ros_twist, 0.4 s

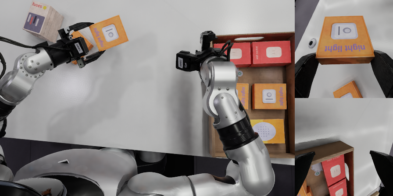R 303 -253 117, 49 10 -87, 87 -6 49, 77. L 341 12 130, 50 -64 -58, -86 -28 -44, 63. Camera 147 -198 740, 7 13 -99, 1 -99 -13

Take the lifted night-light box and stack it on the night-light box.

right_twist: {linear: {x: -0.186, y: -0.193, z: -0.023}, angular: {x: -0.24, y: 0.91, z: -0.03}}
right_gripper: {position: 0.078}
left_twist: {linear: {x: -0.023, y: 0.228, z: -0.112}, angular: {x: -0.65, y: 0.56, z: 0.75}}
left_gripper: {position: 0.050}
